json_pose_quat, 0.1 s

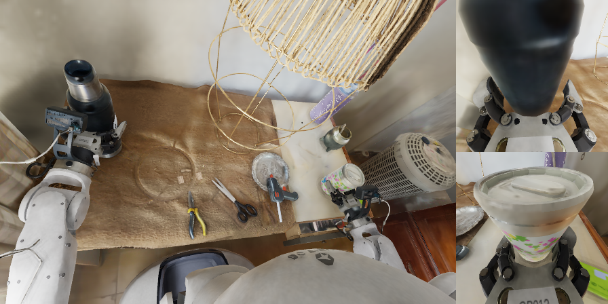R 343 -454 53, 99 5 -15, 5 -100 0, 75. L 525 322 155, 97 -24 1, -24 -97 0, 124. Camera 149 197 701, 41 -32 -85, -14 -95 29
{"right": {"position": [0.343, -0.454, 0.053], "rotation": [0.019, -0.758, -0.018, -0.652], "gripper": 0.075}, "left": {"position": [0.525, 0.322, 0.155], "rotation": [0.087, 0.699, -0.087, 0.705], "gripper": 0.124}}

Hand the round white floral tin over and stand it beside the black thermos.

{"right": {"position": [0.343, -0.455, 0.066], "rotation": [0.016, -0.755, -0.020, -0.655], "gripper": 0.034}, "left": {"position": [0.525, 0.322, 0.154], "rotation": [0.087, 0.701, -0.087, 0.702], "gripper": 0.126}}
